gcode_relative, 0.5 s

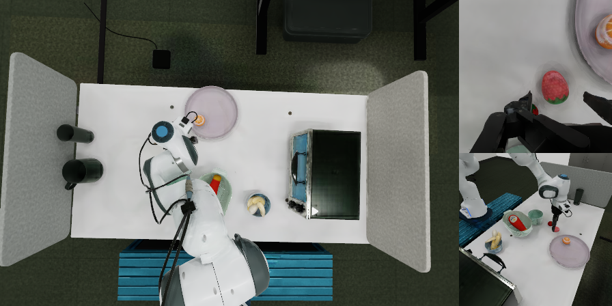R 580 221 36, 0 0 -100, 25 -97 0, 83. Camera 506 33 1065, 4 -3 -100, 2 -100 3

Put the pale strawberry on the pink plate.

G91 G1 X-0.7 Y-0.4 Z-0.8 A0.0 B0.2 C0.0 S71.5
